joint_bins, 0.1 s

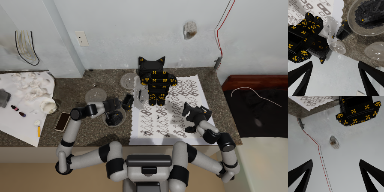R joints 13 68 112 -142 25 -48 -91, 275 -243 425, 93 0 -36, 10 96 27, 89. L joints 12 78 71 -138 20 -49 -84, 360 200 294, 55 -33 -77, -5 90 -42, 89. Camera -121 22 1140, 54 -1 -84, -1 -100 0

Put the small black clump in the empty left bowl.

128 128 128 128 128 128 128 252 119 129 105 126 127 128 127 253
